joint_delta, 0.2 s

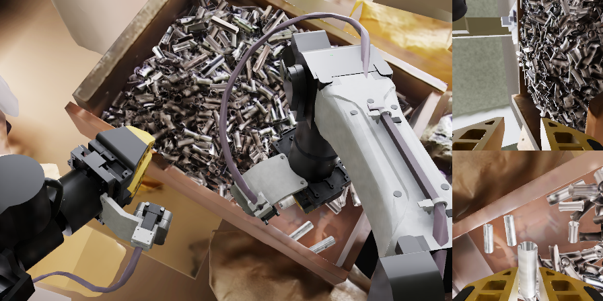R joints 24 120 95 -75 -4 -114, 320 -71 68, -19 0 -98, 66 74 -13, 14. L joints -12 51 16 15 13 95, 296 129 153, 85 -41 -34, -31 15 -94, 27. Camera 108 -28 702, 36 10 -93, 27 -96 0

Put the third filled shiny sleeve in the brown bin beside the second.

R520529441572529489486 L503493492498507503499
